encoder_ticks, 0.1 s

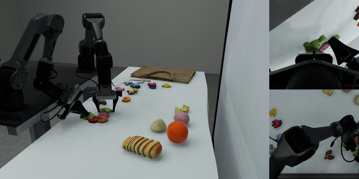R joints 77 134 -14 54 -66 69, 185 -121 23, 76 22 -62, 21 81 55, 0. L joints -55 137 -89 1 48 15, 247 -48 20, 0 1 -100, 94 35 0, 60. Camera 627 -930 459, -25 91 -34, 96 27 0
2930,3568,1891,2657,1299,2836,0,1426,3603,1040,2057,2594,2216,60

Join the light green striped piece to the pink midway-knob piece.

2924,3560,1887,2655,1323,2826,0,1426,3605,1046,2059,2583,2213,25
